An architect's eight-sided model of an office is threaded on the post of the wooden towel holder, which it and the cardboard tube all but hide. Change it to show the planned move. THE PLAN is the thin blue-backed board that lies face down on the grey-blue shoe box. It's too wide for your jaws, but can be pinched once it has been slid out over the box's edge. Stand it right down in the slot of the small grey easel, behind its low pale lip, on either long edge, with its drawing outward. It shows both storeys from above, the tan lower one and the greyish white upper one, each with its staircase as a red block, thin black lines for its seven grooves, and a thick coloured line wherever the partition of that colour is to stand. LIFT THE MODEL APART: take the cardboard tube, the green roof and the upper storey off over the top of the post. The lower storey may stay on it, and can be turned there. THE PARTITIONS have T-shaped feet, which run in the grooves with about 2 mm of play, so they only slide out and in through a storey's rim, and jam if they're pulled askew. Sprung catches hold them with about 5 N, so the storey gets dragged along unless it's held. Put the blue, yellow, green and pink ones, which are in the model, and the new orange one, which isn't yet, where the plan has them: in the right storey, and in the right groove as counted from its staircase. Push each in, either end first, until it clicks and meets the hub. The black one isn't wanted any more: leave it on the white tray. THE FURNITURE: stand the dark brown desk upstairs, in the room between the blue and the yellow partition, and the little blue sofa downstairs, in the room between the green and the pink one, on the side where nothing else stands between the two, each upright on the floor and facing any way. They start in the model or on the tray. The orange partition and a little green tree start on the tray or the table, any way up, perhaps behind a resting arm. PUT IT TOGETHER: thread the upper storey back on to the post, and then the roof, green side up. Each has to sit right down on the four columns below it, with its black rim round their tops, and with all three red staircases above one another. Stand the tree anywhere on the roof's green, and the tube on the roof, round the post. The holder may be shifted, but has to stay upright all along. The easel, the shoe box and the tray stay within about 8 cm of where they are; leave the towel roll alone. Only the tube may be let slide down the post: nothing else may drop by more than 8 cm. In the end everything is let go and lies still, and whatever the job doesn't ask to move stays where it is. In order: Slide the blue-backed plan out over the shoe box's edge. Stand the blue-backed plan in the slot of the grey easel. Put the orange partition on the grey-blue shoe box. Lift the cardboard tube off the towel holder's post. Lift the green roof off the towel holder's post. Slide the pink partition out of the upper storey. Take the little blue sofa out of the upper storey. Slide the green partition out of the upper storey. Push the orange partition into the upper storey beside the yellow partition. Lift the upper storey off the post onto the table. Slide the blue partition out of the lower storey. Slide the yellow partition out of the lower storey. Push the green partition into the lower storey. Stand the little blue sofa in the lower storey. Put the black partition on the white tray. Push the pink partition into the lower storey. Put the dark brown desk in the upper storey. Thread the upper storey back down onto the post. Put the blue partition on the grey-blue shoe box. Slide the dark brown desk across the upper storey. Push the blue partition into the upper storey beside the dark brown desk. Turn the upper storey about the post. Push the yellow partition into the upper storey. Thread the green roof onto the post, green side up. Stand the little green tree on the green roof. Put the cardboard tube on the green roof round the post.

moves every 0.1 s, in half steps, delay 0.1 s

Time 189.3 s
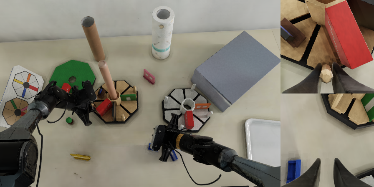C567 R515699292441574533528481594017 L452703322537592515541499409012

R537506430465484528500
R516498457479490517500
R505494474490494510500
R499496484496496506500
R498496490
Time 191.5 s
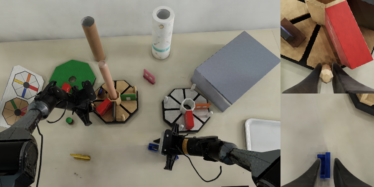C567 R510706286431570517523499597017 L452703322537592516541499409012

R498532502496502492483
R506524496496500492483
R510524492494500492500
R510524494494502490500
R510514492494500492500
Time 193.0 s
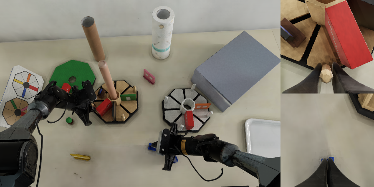C567 R510702284432572514522501598000 L452703322537592516541499409012

R497496514
R500498510
R500500504
hold
hold
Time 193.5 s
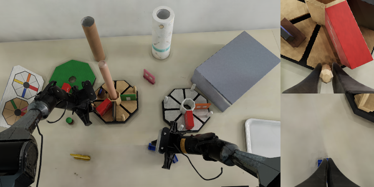C567 R510702286433572516523500597000 L452703322537592516541499409012

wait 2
R512498497500500498520
R524496493498500494520
R536498492496502490512
R547504486495500488500
R537508486496500490500
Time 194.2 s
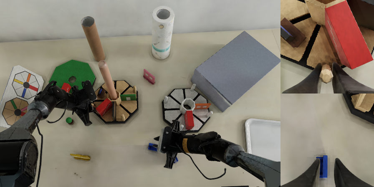C567 R513700286435574517523499597019 L452703322537592516541499409012

R523510487496500494500
R512510491
R510508492
R510510492
R508510492
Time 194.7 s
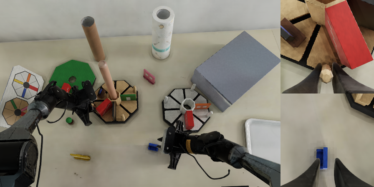C567 R516700285436575516523499597019 L452703322537592516541499409012

R506506492
R504504496
hold
hold
hold
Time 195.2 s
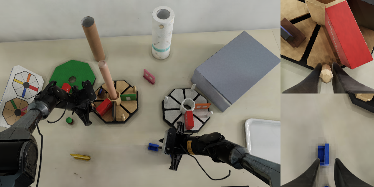C567 R517701284437576516524499597019 L452703322537592516541499409012

hold
R494508500500500496500
R490516502498498494500
R480532505498498490500
R470542509497498488500
R463544512499498488500
R463542514499500488500
R469532513500500492500
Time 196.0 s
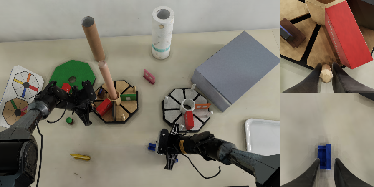C567 R513709285443581513522500598019 L452703322537592516541499409012

R476524509500502494500
R486510507500502496481
R494498506500502498481
R496496504500500500494
R494496504502500500494
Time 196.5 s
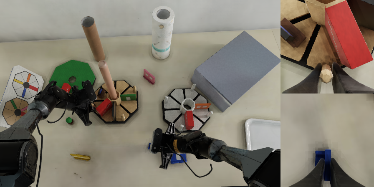C567 R511711285446583512523500597007 L452703322537592516541499409012

R492496504502500500494
R494498504
R494488506502500504494
R494478506504500506494
R494458504505498512494
R494442502505498518494
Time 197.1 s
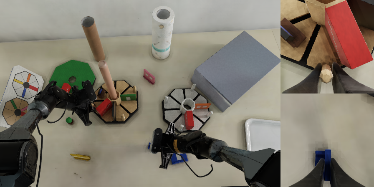C567 R511709286444582514522498597007 L452703322537592516541499409012

R496448498501500518494
R496458494499500514494
R496478494498500508494
R498488494
R498496494
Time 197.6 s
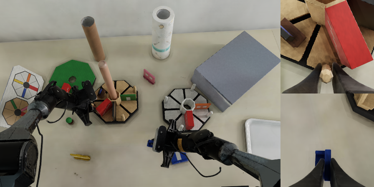C567 R510701286438577516522498597007 L452703322537592516541499409012

R498496496
R498496496
R498498496
R498498496
hold
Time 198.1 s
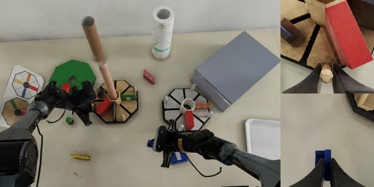C567 R510701286438577515522499597007 L452703322537592516541499409012

hold
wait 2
R492494510508502500494
R485486519514506501494
R472470541528514497494
R461458560536522494494
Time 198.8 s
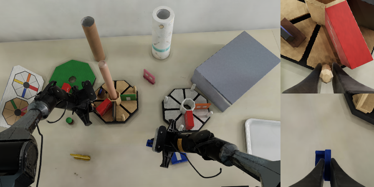C567 R509700288438576520525494597007 L452703322537592516541499409012

R456442576537526490494
R460434582533530485494
R462436580521530485494
R473456557509520488494
R473462555497518486494
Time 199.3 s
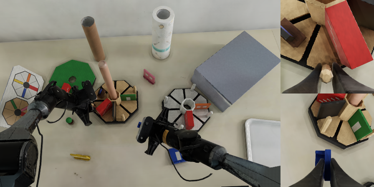C567 R500687303449572547540471587007 L452703322537592516541499409012

R459474558483510485494
R443474565470506489494
R429490569462494498494
R423506569456486506494
R434518551462482508494
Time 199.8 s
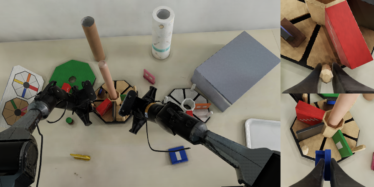C567 R489682319454581536542485589007 L452703322537592516541499409012

R444522533467482511494
R465516512480488507494
R480510501490492504494
R488504495494494502494
R492502496
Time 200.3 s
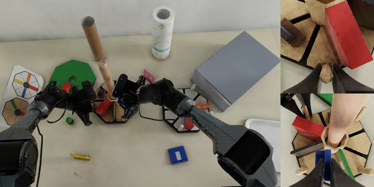C567 R483685323448583522536498593007 L452703322537592516541499409012

R492500496
R494502496
R494502498
R496502498
hold
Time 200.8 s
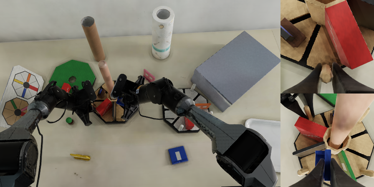C567 R482685323448583520535500594007 L452703322537592516541499409012

hold
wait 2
R506508500
R510516502498502500494
R512538503
R514558503496504498494
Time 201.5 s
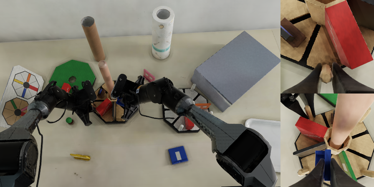C567 R482686323447583519535501594007 L452703322537592516541499409012

R512572503
R508574502
R506562504
R504548504
R504534504
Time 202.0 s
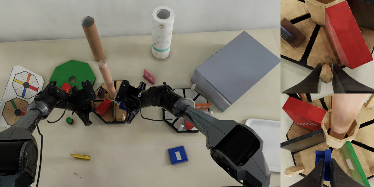C567 R483699323448584517535503593007 L452703322537592516541499409012

R504524504
R504516502
R506512500
R506508500
R506508500
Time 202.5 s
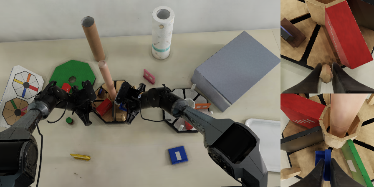C567 R483701323448583518535502593007 L452703322537592516541499409012

R506508500
R506508500
R504506500
R502502500
R502500500
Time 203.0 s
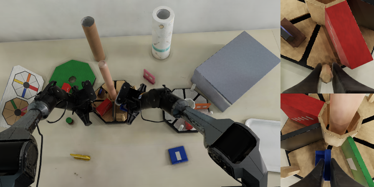C567 R484702323448584518536502593007 L452703322537592516541499409012

hold
hold
hold
hold
R500498502500500500514
R500498502500500500514
